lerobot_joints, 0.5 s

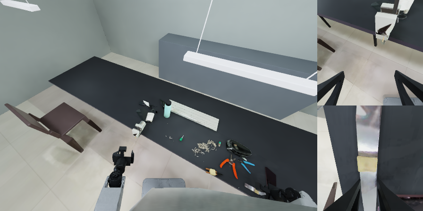R joints 39 -23 -34 83 52 10 63, 88 -645 13, 0 1 -100, 89 -46 -1, 26. L joints -42 7 5 -115 1 23 0, 328 299 136, 78 7 -63, -1 -99 -13, 89. Torso joints -41. Base. Camera 158 61 916, 60 0 -80, 0 -100 0
{"right_j1.pos": 39.5, "right_j2.pos": -23.1, "right_j3.pos": -34.0, "right_j4.pos": 82.7, "right_j5.pos": 52.1, "right_j6.pos": 10.1, "right_j7.pos": 63.2, "right_grip.pos": 29, "left_j1.pos": -42.1, "left_j2.pos": 7.3, "left_j3.pos": 4.8, "left_j4.pos": -115.3, "left_j5.pos": 1.2, "left_j6.pos": 22.6, "left_j7.pos": -0.2, "left_grip.pos": 99, "t1.pos": -40.8, "forward.pos": 0.0, "left.pos": 0.0, "turn_left.pos": 0.0}

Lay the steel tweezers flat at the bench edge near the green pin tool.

{"right_j1.pos": 41.5, "right_j2.pos": -21.6, "right_j3.pos": -38.6, "right_j4.pos": 90.0, "right_j5.pos": 51.3, "right_j6.pos": 9.8, "right_j7.pos": 68.8, "right_grip.pos": 0, "left_j1.pos": -42.1, "left_j2.pos": 7.3, "left_j3.pos": 4.8, "left_j4.pos": -115.3, "left_j5.pos": 1.2, "left_j6.pos": 22.6, "left_j7.pos": -0.2, "left_grip.pos": 99, "t1.pos": -40.8, "forward.pos": -0.2, "left.pos": -0.1, "turn_left.pos": 0.0}
